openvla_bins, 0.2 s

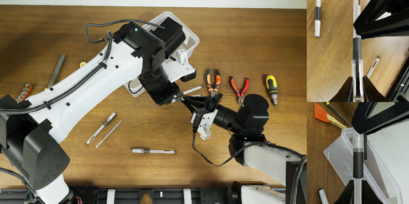R 98 -6 648, -85 -42 33, 22 -84 -50, 10. L 38 -7 610, 32 45 84, 51 66 -55, 11. Camera 747, 1 -36 -93

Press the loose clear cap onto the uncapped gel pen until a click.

125 130 124 130 124 122 0 132 128 130 128 130 128 0
